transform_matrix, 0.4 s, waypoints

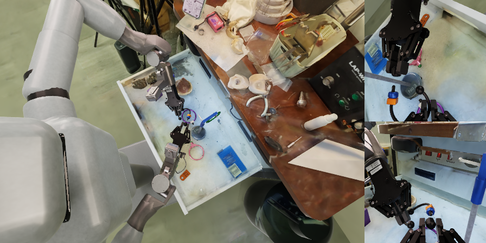R 317 114 133, 64 76 -11, 77 -64 0, 16. L 311 184 101, 0 -79 -62, -78 39 -49, 5. Camera 244 -56 924, 8 23 -97, 94 -34 0
right matrix: 0.071 0.766 0.639 0.317 0.081 -0.643 0.762 0.114 0.994 -0.002 -0.108 0.133; gripper: 0.016
left matrix: -0.623 -0.782 -0.003 0.311 -0.480 0.386 -0.788 0.184 0.617 -0.489 -0.616 0.101; gripper: 0.005

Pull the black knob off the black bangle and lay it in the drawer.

right matrix: 0.109 0.772 0.627 0.311 0.141 -0.636 0.759 0.106 0.984 0.006 -0.178 0.130; gripper: 0.000
left matrix: -0.620 -0.784 -0.003 0.311 -0.485 0.386 -0.785 0.184 0.617 -0.485 -0.620 0.102; gripper: 0.000
